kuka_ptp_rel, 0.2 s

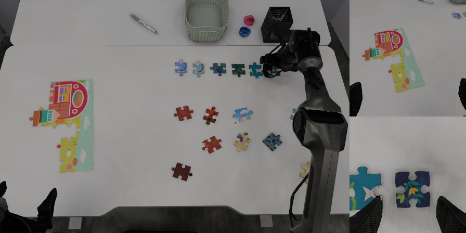R joints -5 152 -139 1 65 -4, 580 -341 36, 28 1 -96, -1 -100 -1, 56. L joints -4 -2 -28 -2 64 3, 101 297 246, 84 -6 -53, -9 -100 -2, 100. Camera -5 0 863, 42 0 -91, 3 -100 2

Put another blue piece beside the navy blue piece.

R: PTP_REL {A1 2.89, A2 -9.14, A3 15.41, A4 -0.45, A5 -2.49, A6 18.93}
R: GRIP(59.4)
